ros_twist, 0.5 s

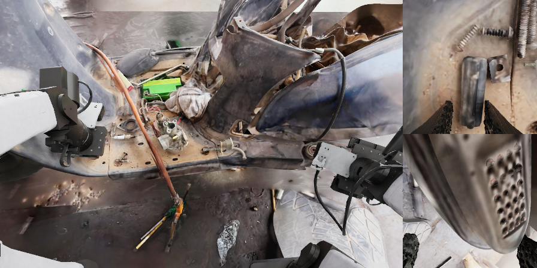R 231 -375 36, 52 -29 -80, 72 -35 60, 79. L 310 250 22, 21 7 -98, -8 -99 -9, 29. Camera 29 23 556, 50 -8 -86, -8 -100 4

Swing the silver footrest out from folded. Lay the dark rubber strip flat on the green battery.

right_twist: {linear: {x: -0.005, y: -0.001, z: -0.011}, angular: {x: 0.01, y: 0.02, z: 0.00}}
right_gripper: {position: 0.079}
left_twist: {linear: {x: 0.000, y: 0.000, z: 0.000}, angular: {x: 0.00, y: 0.00, z: 0.00}}
left_gripper: {position: 0.029}
